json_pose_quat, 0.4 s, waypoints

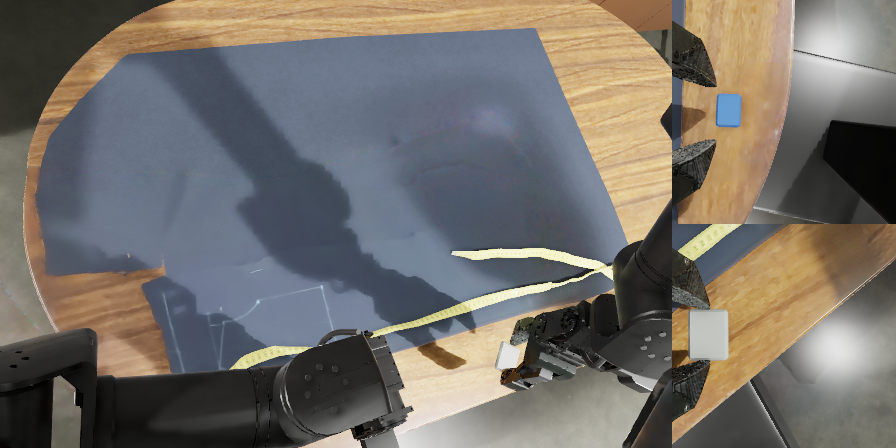R 148 -363 64, -6 -14 -99, -88 48 -1, 49. L 102 -38 44, -15 -4 -99, -21 98 0, 51. Camera 146 195 848, 27 -32 -91, -10 -95 31
{"right": {"position": [0.148, -0.363, 0.064], "rotation": [0.063, 0.509, -0.857, 0.045], "gripper": 0.049}, "left": {"position": [0.102, -0.038, 0.044], "rotation": [0.077, 0.106, -0.991, 0.011], "gripper": 0.051}}

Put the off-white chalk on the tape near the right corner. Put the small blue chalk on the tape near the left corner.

{"right": {"rotation": [0.064, 0.509, -0.857, 0.044], "gripper": 0.038}, "left": {"position": [0.098, -0.041, 0.031], "rotation": [0.078, 0.099, -0.992, 0.009], "gripper": 0.056}}
